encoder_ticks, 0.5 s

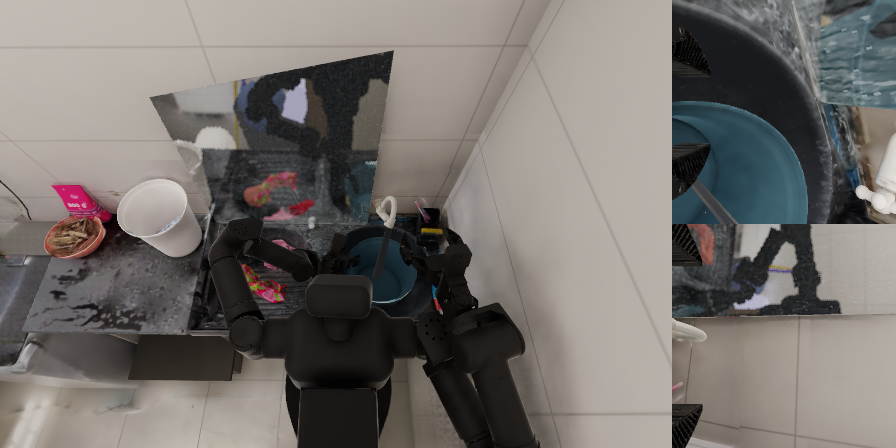R joints -92 -159 12 -159 -169 32 -9, 266 -229 470, 95 14 -27, 14 -99 0, 105. L joints 85 153 48 -122 113 -17 49, 412 -49 -8, 57 -42 -71, -48 -87 12, 57. Camera -173 4 1275, 50 1 -87, 0 -100 0
1006,242,2188,242,127,2414,1941,105,3017,3794,2589,663,3331,1850,2602,57

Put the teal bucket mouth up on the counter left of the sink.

1006,242,2188,242,127,2414,1941,105,3040,3809,2587,691,3330,1846,2600,56
